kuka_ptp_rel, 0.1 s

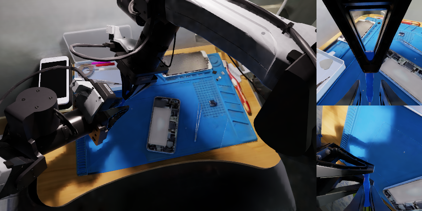R joints 38 134 126 -82 -34 3, 297 48 116, -34 44 -83, 48 -68 -56, 8. L joints -32 86 19 44 21 8, 282 68 87, 55 -75 -36, -81 -59 0, 24. Camera 53 2 548, 44 -4 -90, -4 -100 3

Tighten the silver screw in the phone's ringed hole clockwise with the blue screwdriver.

R: PTP_REL {A1 0.10, A2 -0.06, A3 -0.10, A4 0.11, A5 0.00, A6 0.11}
R: GRIP(0.0)
L: PTP_REL {A1 0.24, A2 -1.79, A3 -0.68, A4 -1.43, A5 0.23, A6 0.11}
L: GRIP(24.4)
